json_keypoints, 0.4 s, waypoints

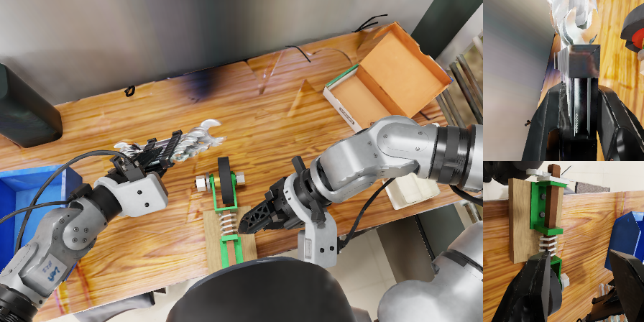R 164 -28 141, -11 65 -75, 1 76 66, 45. L 309 84 119, 55 -72 -42, -74 -18 -65, 19. Camera 87 15 698, 30 -8 -95, -27 -96 0
{"right": {"points": [178.2, -106.6, 231.2, 164.1, -52.7, 120.0, 164.9, -3.9, 162.4]}, "left": {"points": [244.1, 170.5, 170.0, 295.1, 80.1, 106.7, 323.9, 87.0, 132.2]}}

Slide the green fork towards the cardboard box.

{"right": {"points": [180.9, -45.5, 231.2, 155.2, -34.5, 110.6, 161.2, 22.6, 129.7]}, "left": {"points": [277.9, 167.9, 183.8, 335.1, 100.0, 102.4, 351.8, 107.7, 110.2]}}
